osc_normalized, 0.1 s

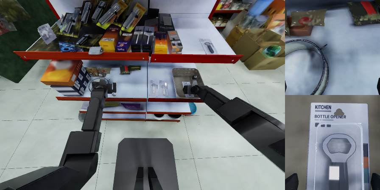R 635 -353 16, 55 0 -83, 1 -100 0, 78. L 602 284 139, 83 11 -54, 4 -99 -14, 99. Base. Camera 216 26 656, 50 1 -87, 1 -100 -1

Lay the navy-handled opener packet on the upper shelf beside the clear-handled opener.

[0.006, 0.005, 0.004, 0.000, 0.000, 0.000, -0.55, 0.000, 0.000, 0.000, 0.000, 0.000, 0.000, -0.98, 0.000, 0.000, 0.000]
